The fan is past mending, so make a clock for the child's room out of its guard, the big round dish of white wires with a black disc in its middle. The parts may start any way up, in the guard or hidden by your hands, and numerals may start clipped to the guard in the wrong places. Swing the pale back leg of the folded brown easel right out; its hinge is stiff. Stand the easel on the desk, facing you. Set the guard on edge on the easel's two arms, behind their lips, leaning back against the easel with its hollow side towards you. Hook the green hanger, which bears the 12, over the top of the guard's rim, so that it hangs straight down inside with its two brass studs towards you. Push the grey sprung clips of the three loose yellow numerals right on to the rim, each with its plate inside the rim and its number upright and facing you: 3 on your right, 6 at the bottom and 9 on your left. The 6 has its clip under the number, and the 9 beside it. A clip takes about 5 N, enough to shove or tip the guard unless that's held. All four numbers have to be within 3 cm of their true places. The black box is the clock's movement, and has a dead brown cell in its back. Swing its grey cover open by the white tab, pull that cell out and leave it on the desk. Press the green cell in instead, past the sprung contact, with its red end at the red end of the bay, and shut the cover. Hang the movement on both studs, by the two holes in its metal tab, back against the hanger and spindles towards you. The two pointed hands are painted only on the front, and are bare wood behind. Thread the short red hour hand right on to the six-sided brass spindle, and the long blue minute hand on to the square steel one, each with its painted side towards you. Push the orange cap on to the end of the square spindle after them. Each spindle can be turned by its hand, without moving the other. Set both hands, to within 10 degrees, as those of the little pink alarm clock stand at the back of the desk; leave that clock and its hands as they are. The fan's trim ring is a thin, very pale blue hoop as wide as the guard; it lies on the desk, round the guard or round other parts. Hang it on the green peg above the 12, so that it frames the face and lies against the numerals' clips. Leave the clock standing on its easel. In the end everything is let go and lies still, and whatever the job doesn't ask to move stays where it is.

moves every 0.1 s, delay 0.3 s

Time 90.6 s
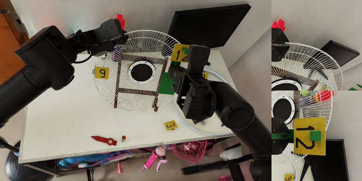C561 R555641355503562578600499496010e617631266 L508636382553547571544556430003e420624274

R476496509499499501490e487487517 L500504499
R475497512e485485518 L500504499
R473496512 L500505500
R478496510 L500505500
R486498507 L500504499
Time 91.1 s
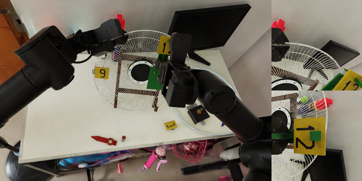C561 R541640360502565576600500498010e609627276 L508636382553547571544556430003e420624274

R490500507500500501490e496487506 L500504499
R491502508e498485505 L500505500
R494501508 L500505500
R495501507 L500504499
R493501505 L500504499
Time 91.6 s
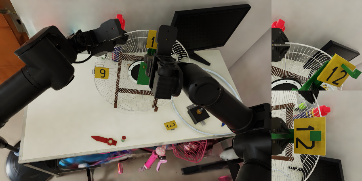C561 R534640364501565576600501498010e604624282 L508636382553547571544556430003e420624274

R494501504e498489504 L500505500
R494501505e499486503 L500505500
R497500506 L500504499
R497500504 L500504499
R497500502 L500504500
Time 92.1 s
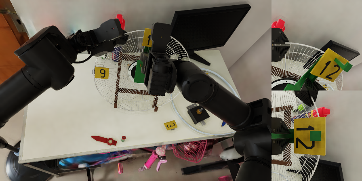C561 R531641367501565576600501498010e602621283 L508636382553547571544556430003e420624274

R498499501e500495501 L500505500
Re500495501 L500505499
L500504499
L500504499
L500504499
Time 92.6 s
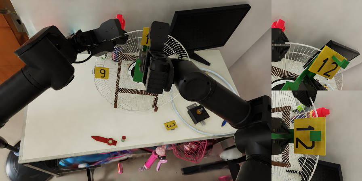C561 R530641368501565576600500498010e602619284 L508636382553547571544556430003e420624274

L500504499
L500505500
L500504500
L500504500
L500504500
L500504500
L500504500
R501505505501501501490 L500504500
R502509510502501501490 L500504500
R503513510 L500504500
R503512509 L500504500
R501511509e499496501 L500504500
R500511508e499495501 L500504499
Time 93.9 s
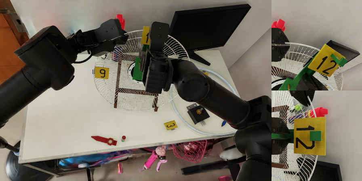C561 R530643370501563577600501498010e602619284 L508636382553547571544557430003e420624274

R502507506 L500504499
R503504506 L500504499
R501504506 L500504499
R501506505 L500504499
R500504504 L500504499
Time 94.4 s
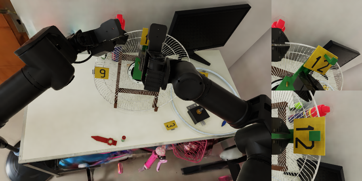C561 R531647374501564577600501497010e602618284 L508636382553547571544557430003e420624274

R500505503e500495501 L500504499
R500506503e500495501 L500504499
R502506503 L500504499
R502504503 L500504499
R501502502 L500504499
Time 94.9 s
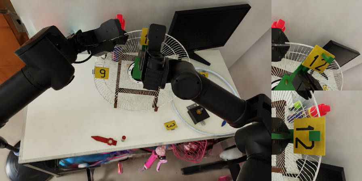C561 R530650375501564577600501498010e601618284 L508636382553547571544557430003e420624274

R501502501 L500504499
R501502501 L500504499
R501502501 L500504499
R501502501 L500504499
R501502501 L500504499
R501502501 L500504499
R501502501 L500504499
R501502501 L500504499
R501502501 L500504499
R501502501 L500504499
R501502501 L500504499
R501502501 L500504499
R501502501500501500525 L500504499
R501502501500501500525 L500504499
R501502501500500499522 L500504499
R500502500500500499509 L500504499
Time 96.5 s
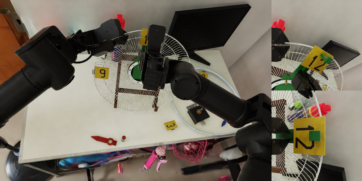C561 R531650376501563577600502497012e602618284 L508636382553547571544557430003e420624274

R500502500 L500504499
L500504499
L500504499
R500502500 L500504499
R501490485 L500504499
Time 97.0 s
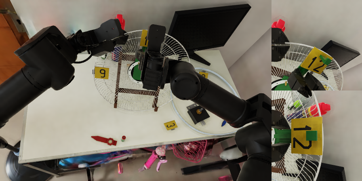C561 R531650376502563578600501497034e603617284 L508636382553547571544557430003e420624274

R502478471 L500504499
R513474477499500501540 L500504499
R526479489498500501540 L500504499
R532483495498501500530 L500504499
R532487498498500501512 L500504499
R534490500498500501500 L500504499
R539491502497501501500 L500504499
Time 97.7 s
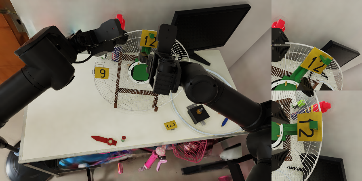C561 R539642367502566575600501496070e609614279 L508636382553547571544557430003e420624274

R524493502e511489489 L500504499
R525494503498502500500 L500504499
R531497503497501500500 L500504499
R540496505497501500500 L500504499
R525497503 L500504499
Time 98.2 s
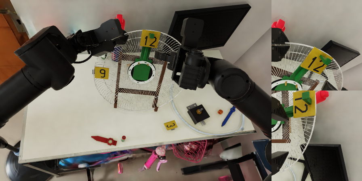C561 R553639367501570572600502497072e617609272 L508636382553547571544557430003e420624274

R524499504498501500500 L500504499
R529502504497500500500 L500504499
R540501507496501500500 L500504499
R524500504 L500504499
R523501505498501501500 L500504499
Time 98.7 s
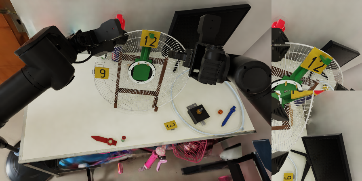C561 R568639369501573568600502496072e620607268 L508636382553547571544557430003e420624274

R528506506497500500500 L500504499
R540506509497502499500 L500504499
R523503505 L500504499
R521508506498501500500 L500504499
R524515509497499500500 L500504499
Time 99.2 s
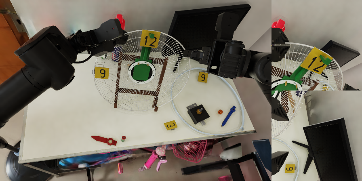C561 R582641372502577564600501496072e622606265 L508636382553547571544557430003e420624274

R531519511497500499500 L500504499
R518512507 L500504499
R516516507 L500504499
R519521510498500499500 L500504499
R526527510497501498500 L500504499
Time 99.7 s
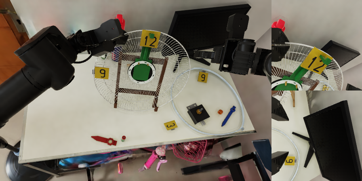C561 R594646376502579562600501495072e622607265 L508636382553547571544557430003e420624274

R514517507 L500504499
R513519506 L500504499
R516524510 L500504499
R522530511500500499500 L500504499
R513519506 L500504499
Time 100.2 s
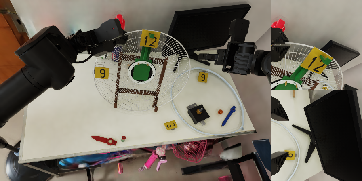C561 R602655381503579561600499496072e621608267 L508636382553547571544557430003e420624274

R512521504 L500504499
R515526508502501500500 L500504499
R520534508 L500504499
R513523502500500499500 L500504499
R512522502502501499500 L500504499
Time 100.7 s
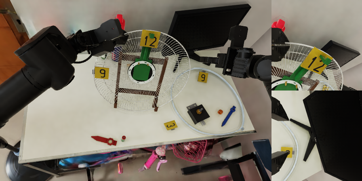C561 R610666386504578563600499495072e621610267 L508636382553547571544557430003e420624274

R513527505504501500500 L500504499
R518538502503501499500 L500504499
R511525500 L500504499
R511525499502501500500 L500504499
R513528504505501500500 L500504499
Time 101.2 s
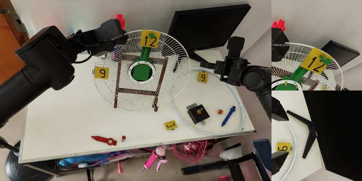C561 R617679390505574567600499494072e622615265 L508636382553547571544557430003e420624274

R519539500503501499500 L500504499
R512526498 L500504499
R509525497503501500500 L500504499
R509529500507501501500e501518493 L500504499
R512540493505501500500 L500504499
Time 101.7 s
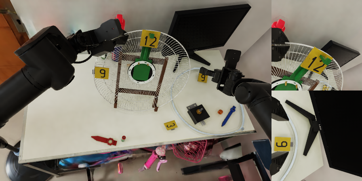C561 R623692390506571570600498493072e622620264 L508636382553547571544557430003e420624274

R509529494 L500504499
R505522496502501501500 L500504499
R505518498504501501500 L500504499
R505522495503500500500 L500504499
R504518496502500500500 L500504499
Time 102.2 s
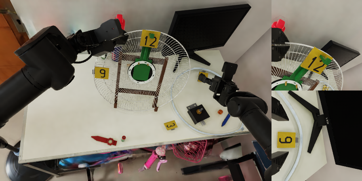C561 R627703391507563578600501491072e622626262 L508636382553547571544557430003e420624274

R503514497502501500500 L500504499
R502511498 L500504499
R501511497501500501500 L500504499
R502508498 L500504499
R503509497501501500500 L500504499
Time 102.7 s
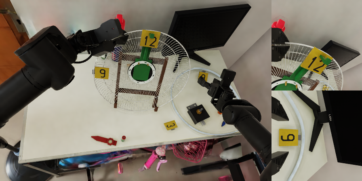C561 R629710390507559580600501490072e621630261 L508636382553547571544557430003e420624274

R502508499 L500504499
R501508498501500500500 L500504499
R500504499 L500504499
R500503498 L500504499
L500504499
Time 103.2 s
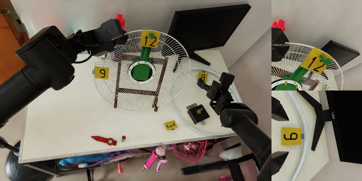C561 R630713390507557582599502490072e620632262 L508636382553547571544557430003e420624274

L500504499
L500504499
L500504499
L500504499
L500504499
L500504499
L500504499
L500504499
L500504499
L500504499
R501507509 L500504499
R502512517 L500504499
R500512517 L500504499
R501508514 L500504499
R502507512500501499500 L500504499
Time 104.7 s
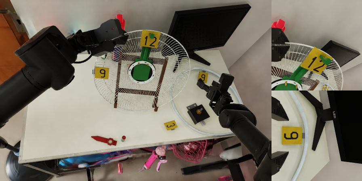C561 R630716392507557582600502490072e617635264 L508636382553547571544557430003e420624274

R500506511 L500504499
R499505509 L500504499
R500502505 L500504499
R501502504 L500504499
R500503505 L500504499
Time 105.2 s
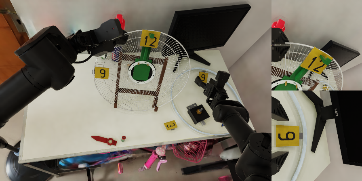C561 R631720398508556582599501490072e609640270 L508636382553547571544557430003e420624274

R499504506 L500504499
R500503507 L500504499
R501503506 L500504499
R500501504500500499460 L500504499
R499500501500500499460 L500504499
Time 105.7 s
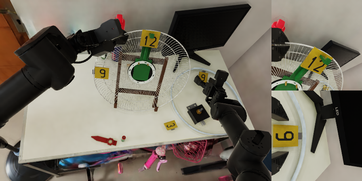C561 R631722400508557582599501490072e604642273 L508636382553547571544557430003e420624274

R500499501500500500460 L500504499
R500500500500499500460 L500504499
R500500500500500500460 L500504499
R499499501500500500460 L500504499
L500504499
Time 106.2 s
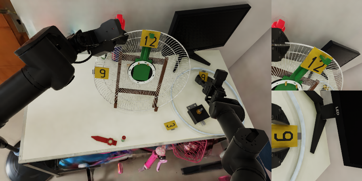C561 R631722401508556582599501490053e602643275 L508636382553547571544557430003e420624274

L500504499
L500504499
L500504499
L500504499
L500504499
L500504499
L500504499
L500504499
L500504499
L500504499
L500504499
L500504499
R500481499 L500504499
R499461499 L500504499
R495453492508497499490 L500504499
R486460484514493497490 L500504499
R482481472514492496490 L500504499
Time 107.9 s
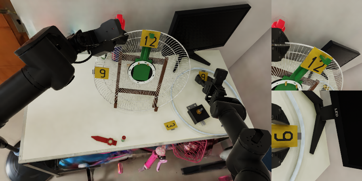C561 R631715400509557582599500490053e607640271 L508636382553547571544557430003e420624274

R483486470515492496490 L500504499
R482490469515491496490 L500504499
R483489469515491496490 L500504499
R483489469514490496490 L500504499
R483489470513489496490 L500504499
